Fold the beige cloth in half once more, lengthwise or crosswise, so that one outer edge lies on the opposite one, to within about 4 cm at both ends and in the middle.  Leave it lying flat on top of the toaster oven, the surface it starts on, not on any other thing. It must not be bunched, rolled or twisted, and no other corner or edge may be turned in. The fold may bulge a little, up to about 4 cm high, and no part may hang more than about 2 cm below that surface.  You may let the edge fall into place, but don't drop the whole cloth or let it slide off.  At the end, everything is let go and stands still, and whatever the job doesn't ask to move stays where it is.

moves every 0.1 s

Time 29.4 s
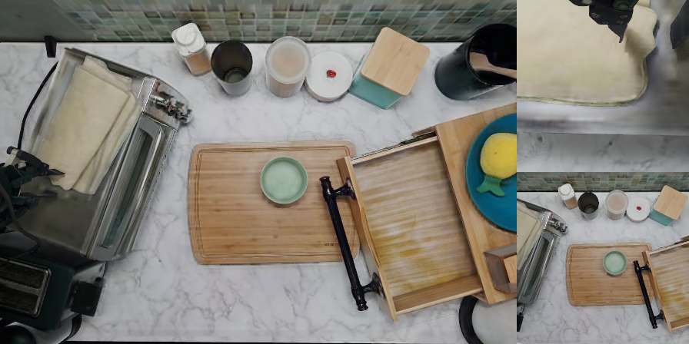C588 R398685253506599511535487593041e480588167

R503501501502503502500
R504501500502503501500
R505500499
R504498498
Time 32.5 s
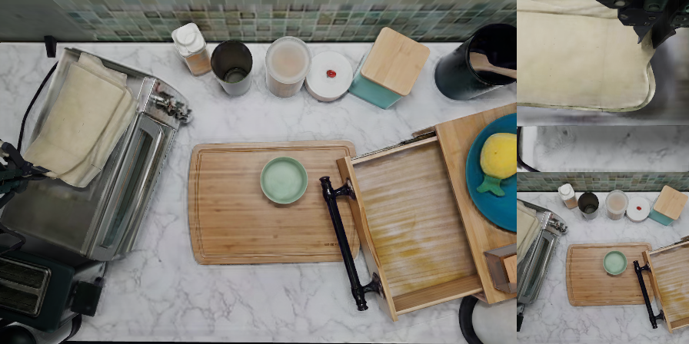C588 R399671258506598516537483591008e481587166

R521453529504500497493
R519468525503500498493
R515480520
R509491511
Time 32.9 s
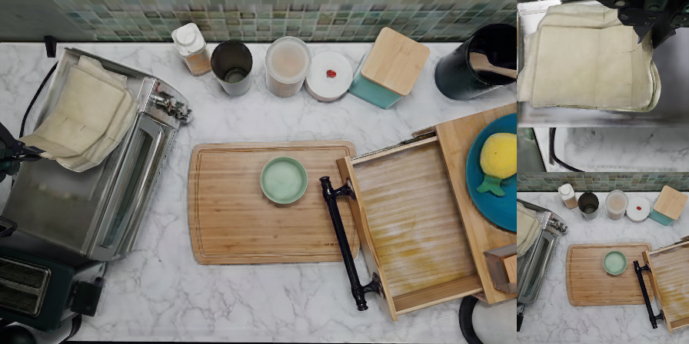C588 R404660266507598520536479591008e482587166

R505498506
R503501502
R503501501
R503499500
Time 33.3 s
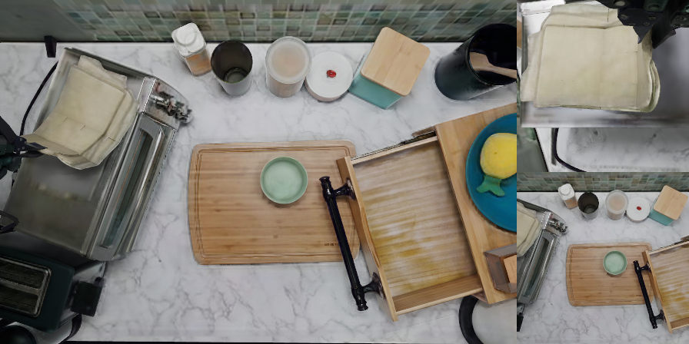C588 R404660267507598520536479591008e481587167

R503498500
R502498499
hold
hold
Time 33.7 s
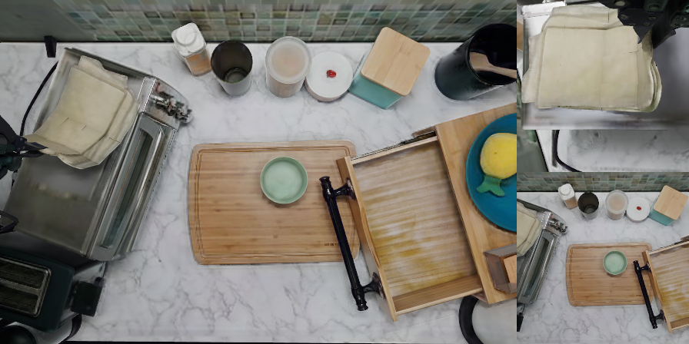C588 R405659267508598519536479591008e481587167

hold
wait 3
R502498505
R504496509501501499493
R510491521502500499493
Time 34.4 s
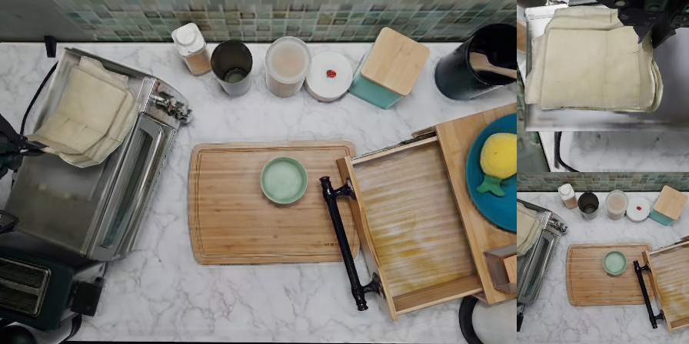C588 R406659268509598520536478591008e481588168

R513488531502500499493
R518490543503500499493
R520494551503500500493
R521504556503500500493
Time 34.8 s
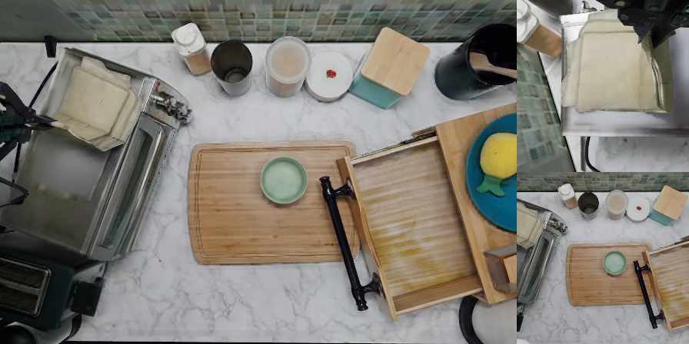C588 R412655280511596524536474590008e480591171

R521511558503500500493
R519519553
R516524549502500501493
R512527543
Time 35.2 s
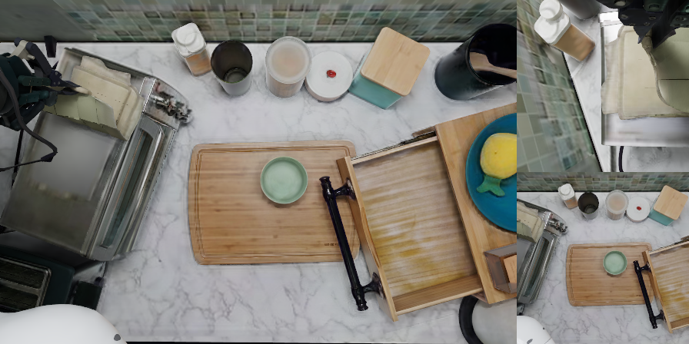C588 R420659294513596527536470589008e479598179

R510530538
R506529529
R503523524
R499511517
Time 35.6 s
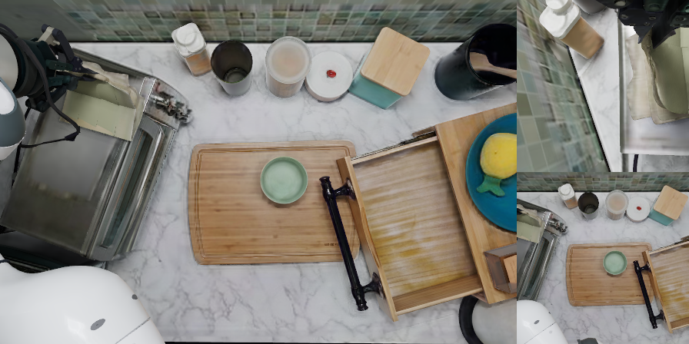C588 R423668301513596526536471589008e478604184

R498502512
R497497508
R498496506
R498497505
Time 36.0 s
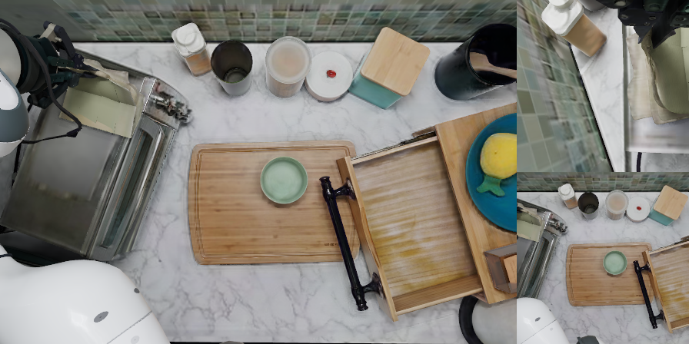C588 R422669303513596526536471589008e478605185

R498498505
R498499504
R499500503
hold
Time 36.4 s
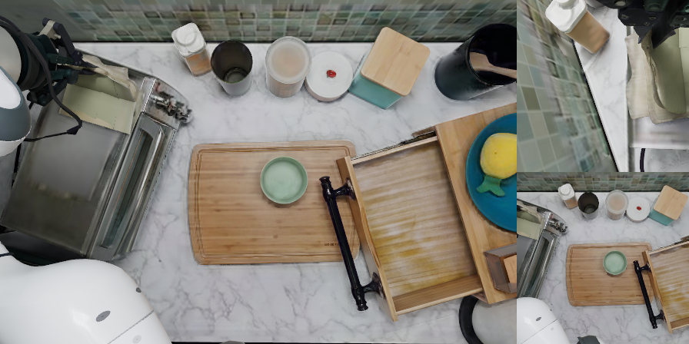C588 R422668304512595527536470589008e478605185

hold
hold
R499501499
R499502499
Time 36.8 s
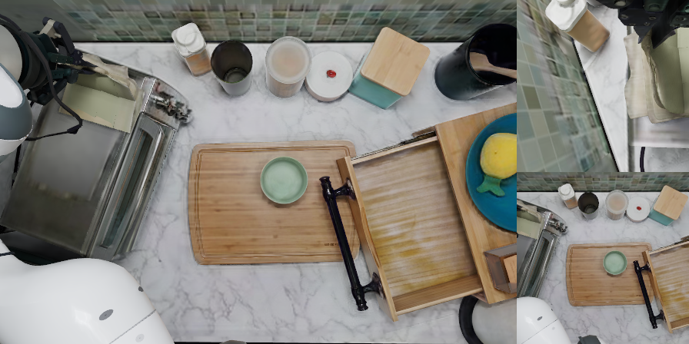C588 R422668304511596527536471589008e479605185

R500502499
hold
hold
hold
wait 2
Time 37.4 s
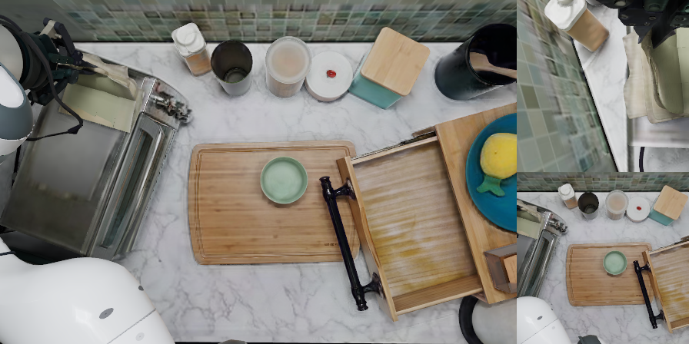C588 R422668304511596527536471589008e479606185

R500499499500500500538
R501499500500500500538
R501498500500500500538
R501497500500500500526
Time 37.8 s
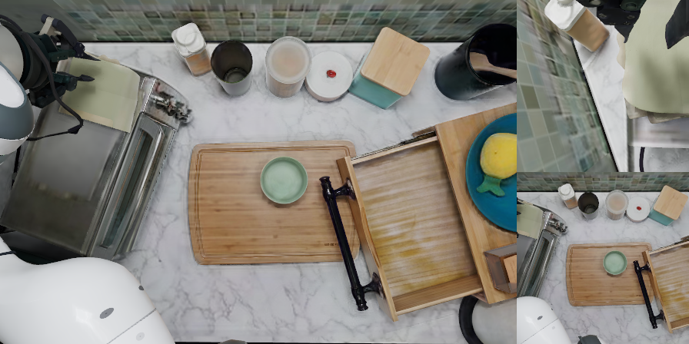C588 R422669304511596527536471589039e479605185

R500492498500500500513
R498487496
R495472488
R492459481
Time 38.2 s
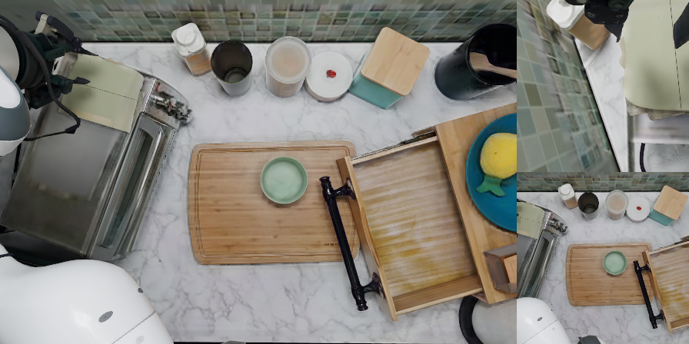C588 R421666304510596528536470589046e479605184

R489453469
R487452460
R488463463
R492475468
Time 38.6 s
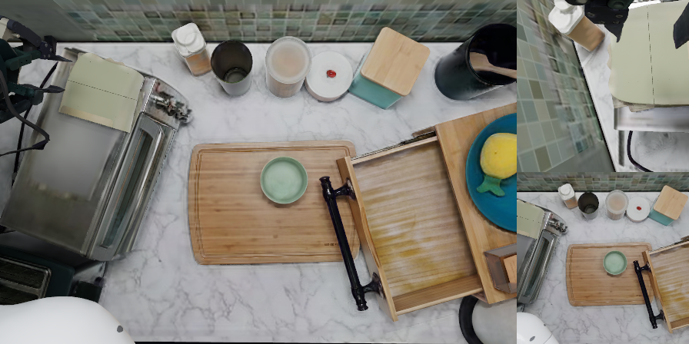C588 R417652296509595529534470589046e478600180

R497489477498503499500
R501498485498504499500
R503502489498504499500
R503502491498503499500
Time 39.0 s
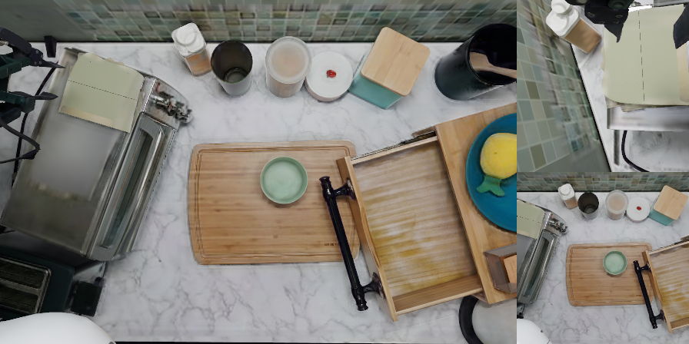C588 R416651294510595529533470589046e478598178

R503501491498503500500
R502499492498503500500
R502499493498503500500
R502498494
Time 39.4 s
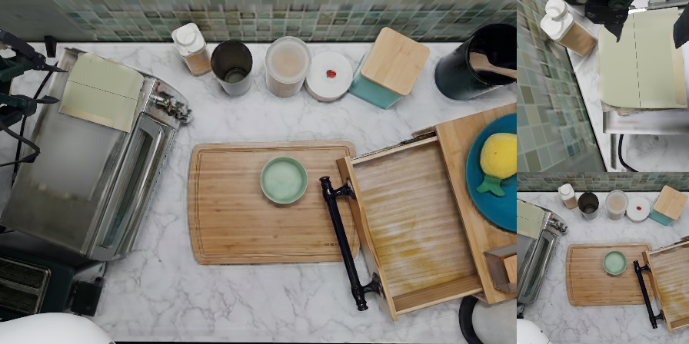C588 R416651292511596527535471589046e478598178

R501498497
R500498499
hold
hold
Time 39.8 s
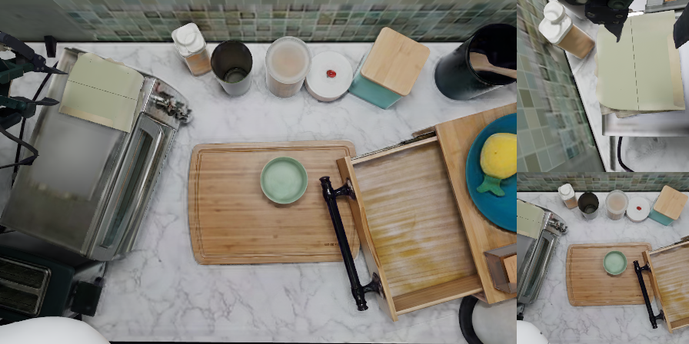C588 R417651291511596526536471589046e478598178

hold
hold
hold
hold
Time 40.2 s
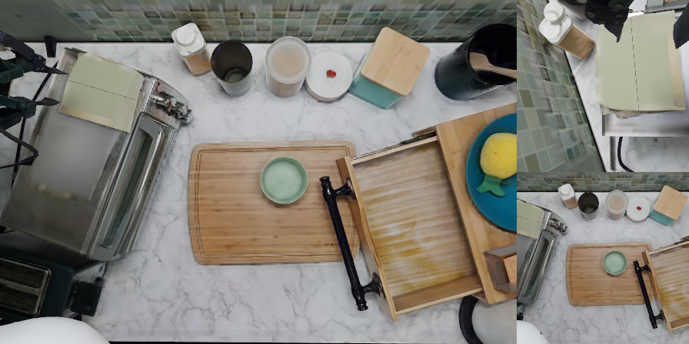C588 R417651291511596526536471589046e478598178

hold
hold
hold
hold
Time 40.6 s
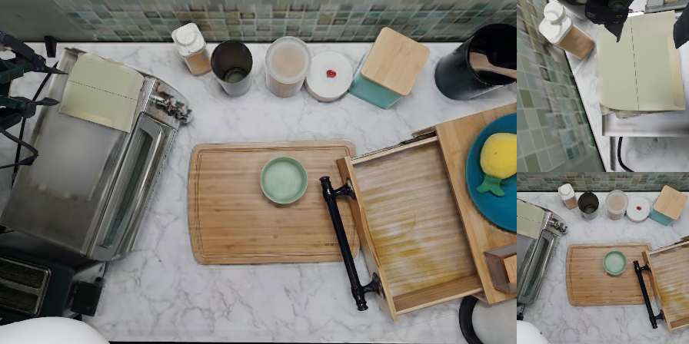C588 R417651291511596526536471589046e478598178

hold
hold
hold
hold
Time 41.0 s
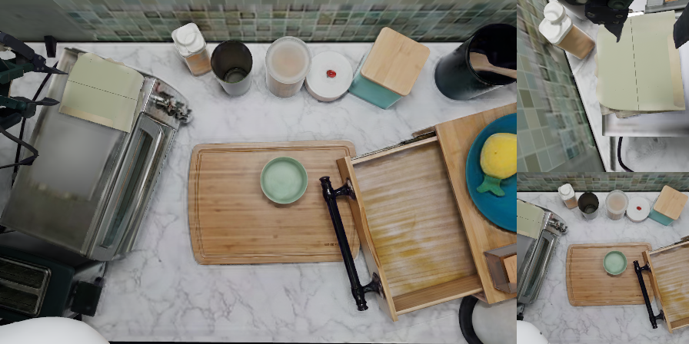C588 R417651291511596526536471589046e478598178

done
